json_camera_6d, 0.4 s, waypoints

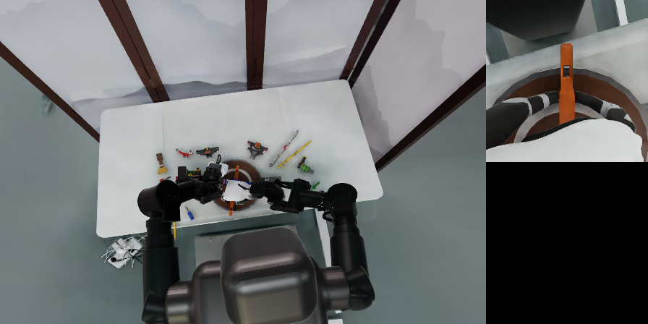R -44 167 1229, -4 57 82, -99 -13 5, 15, tips -29 134 182, -34 166 190, -34 130 137, -57 133 135, -75 133 133. L -83 83 1265, 19 67 72, 27 -74 62, 21, tips 47 130 181, 53 167 189, 48 129 136, 70 130 131, 89 132 128. Camera 1244, -2 -36 -93
{"right": {"position": [-0.044, 0.167, 1.229], "rotation": [-0.136, 0.813, -0.566, -0.990, -0.132, 0.048], "gripper": 0.015, "thumb": [-0.029, 0.134, 0.182], "index": [-0.034, 0.166, 0.190], "middle": [-0.034, 0.130, 0.137], "ring": [-0.057, 0.133, 0.135], "little": [-0.075, 0.133, 0.133]}, "left": {"position": [-0.083, 0.083, 1.265], "rotation": [-0.944, -0.074, 0.322, 0.268, -0.740, 0.616], "gripper": 0.021, "thumb": [0.047, 0.130, 0.181], "index": [0.053, 0.167, 0.189], "middle": [0.048, 0.129, 0.136], "ring": [0.070, 0.130, 0.131], "little": [0.089, 0.132, 0.128]}}

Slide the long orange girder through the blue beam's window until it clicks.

{"right": {"position": [-0.043, 0.160, 1.232], "rotation": [-0.127, 0.814, -0.566, -0.991, -0.126, 0.042], "gripper": 0.000, "thumb": [-0.029, 0.134, 0.182], "index": [-0.034, 0.166, 0.190], "middle": [-0.034, 0.130, 0.137], "ring": [-0.057, 0.133, 0.135], "little": [-0.075, 0.133, 0.133]}, "left": {"position": [-0.083, 0.083, 1.265], "rotation": [-0.944, -0.065, 0.322, 0.263, -0.737, 0.622], "gripper": 0.000, "thumb": [0.047, 0.129, 0.181], "index": [0.053, 0.167, 0.189], "middle": [0.048, 0.129, 0.136], "ring": [0.069, 0.130, 0.131], "little": [0.089, 0.132, 0.128]}}
